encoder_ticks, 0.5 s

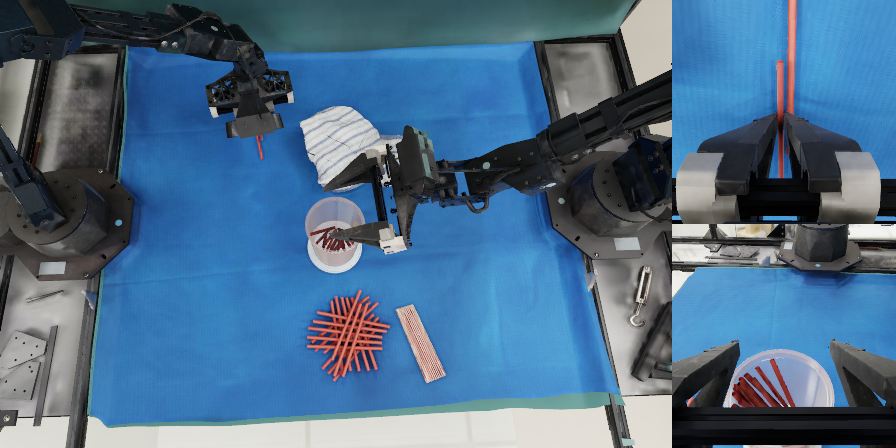R joints 6 6 44 0 -35 0, -44 16 174, -9 96 -25, 100 10 0, 67. L joints 34 19 22 -1 50 114, 209 155 23, -2 2 -100, -18 98 2, 3. Camera -271 28 795, 32 -2 -95, -4 -100 1
2113,2115,2549,2051,1645,2047,67,2440,2261,2303,2038,2615,3346,3

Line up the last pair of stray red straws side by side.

2113,2115,2549,2051,1645,2047,67,2433,2268,2302,2040,2600,3344,42
